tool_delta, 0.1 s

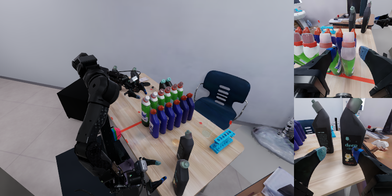R 69 640 316, 97 0 26, 26 1 -97, 59. L -26 546 745, 70 21 -68, -71 10 -70, 51. Camera 784, 0 60 80, 100 0 0

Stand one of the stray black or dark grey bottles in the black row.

R490527504499500498516 L508503484498500501502
